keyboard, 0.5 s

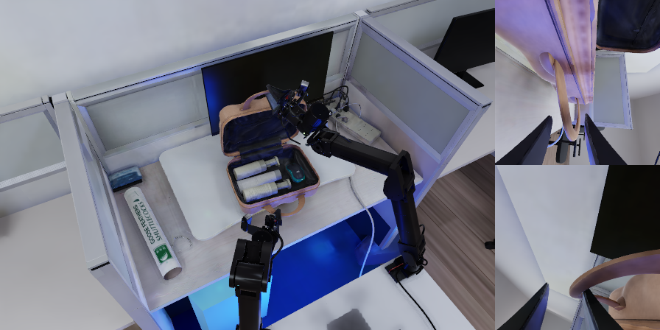R 66 702 882, -72 -35 60, -14 92 37, 37. L 105 1035 619, 35 14 93, 5 -99 13, 37. Camera 1092, 0 77 63, 100 0 0

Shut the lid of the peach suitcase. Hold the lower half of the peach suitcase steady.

R> a6 r3 w6 x6 L> d3 f1 w9 x6
